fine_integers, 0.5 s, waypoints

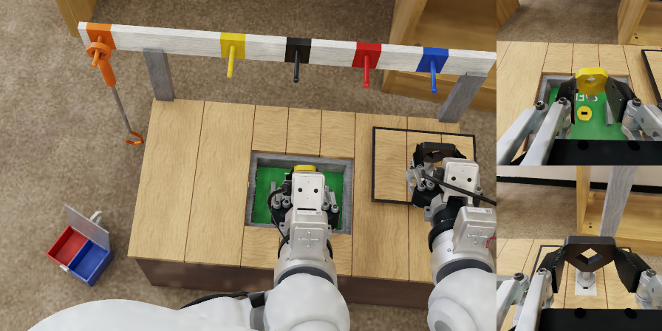R 541 -192 313, 90 12 -43, 13 -99 1, 52. L 462 -7 305, 81 11 -57, 14 -99 0, 32. Camera 90 -6 1184, 38 9 -92, 22 -97 0
54070,-19203,31297,-25947,-1798,-16438,5192,46240,-708,30547,-27265,-1879,-14183,3234

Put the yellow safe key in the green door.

54021,-19083,31270,-25772,-1844,-16485,7402,46225,-711,30553,-27267,-1872,-14181,0
